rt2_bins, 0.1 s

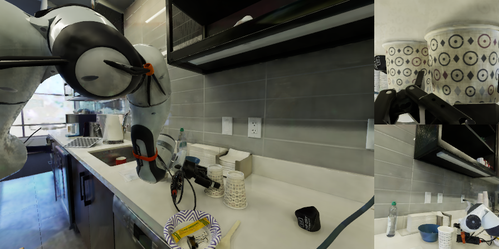R 663 -131 50, 62 -69 -38, 75 67 0, 83. Camera 118 -462 346, 73 68 -8, 68 -73 0

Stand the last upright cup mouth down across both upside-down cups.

0 128 128 128 128 128 128 0
